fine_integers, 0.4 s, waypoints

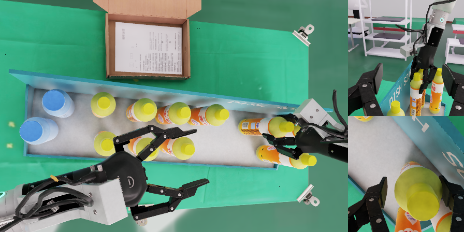R 447 -283 195, 22 20 -96, 67 -74 0, 65. L 411 22 448, 22 -98 0, -98 -22 0, 75. Camera 464 180 889, 2 -26 -96, -3 -96 26
44728,-28270,19497,-28022,-10852,-4180,6477,41133,2184,44790,13687,-10955,13689,7525

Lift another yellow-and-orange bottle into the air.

44580,-29554,26148,-25756,-11713,-7157,6498,41144,2193,44786,13691,-10952,13710,7600
